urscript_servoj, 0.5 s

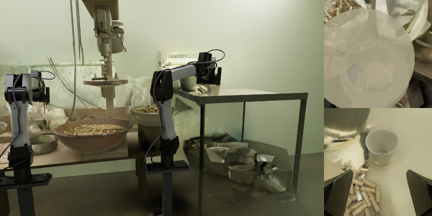R joints -60 78 88 -23 -20 -3, 256 -654 387, 76 -62 -21, -64 -77 -3, 87. L joints 6 105 97 -18 -7 0, 536 397 265, 88 21 -42, 21 -98 -5, 73. Camera -976 -91 474, 96 -20 -18, -21 -98 -1
servoj([-1.0547, 1.3649, 1.5361, -0.3991, -0.3572, -0.0579]) # right
rq_move(0) # right
servoj([0.1022, 1.8279, 1.7012, -0.3139, -0.1203, 0.0003]) # left
rq_move(41) # left

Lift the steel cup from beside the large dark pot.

servoj([-1.0584, 1.3572, 1.5352, -0.3976, -0.3625, -0.0683]) # right
rq_move(1) # right
servoj([0.1002, 1.8283, 1.7057, -0.3308, -0.0028, -0.0048]) # left
rq_move(159) # left
